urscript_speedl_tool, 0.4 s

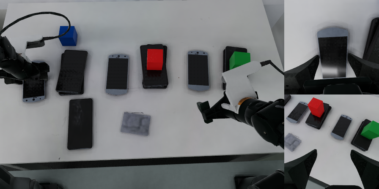R 204 613 247, -22 83 52, 92 -1 39, 93. L -350 710 361, -2 99 13, 99 0 16, 82. Camera 728, 1 92 40, 100 -1 0

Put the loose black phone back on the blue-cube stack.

speedl(in_tool([0.000, 0.000, 0.000, 0.00, 0.00, 0.00]), a=5) # right
rq_move(0) # right
speedl(in_tool([-0.025, 0.025, -0.074, 0.01, 0.02, 0.02]), a=5) # left
rq_move(0) # left
